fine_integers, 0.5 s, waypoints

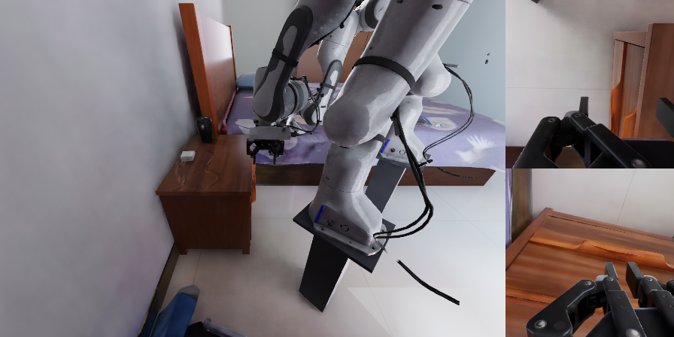R 440 82 -15, 20 18 -96, -83 56 -6, 20. L 304 293 72, 0 0 -100, 71 70 0, 76. Camera -135 791 484, 59 -58 -55, -70 -71 0
43973,8247,-1494,-13593,25352,1030,2008,30380,29270,7162,12107,28985,9,7603

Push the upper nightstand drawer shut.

done
